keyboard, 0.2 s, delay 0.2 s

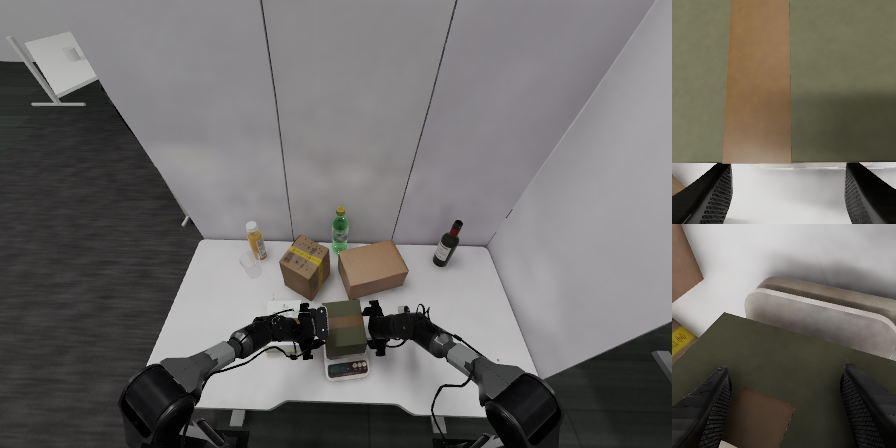R 96 846 338, -40 85 34, 10 41 -91, 60. L -39 838 324, 48 83 28, 11 26 -96, 61. Camera 956, 1 75 66, 100 -1 0

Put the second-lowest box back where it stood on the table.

L> s1 x1
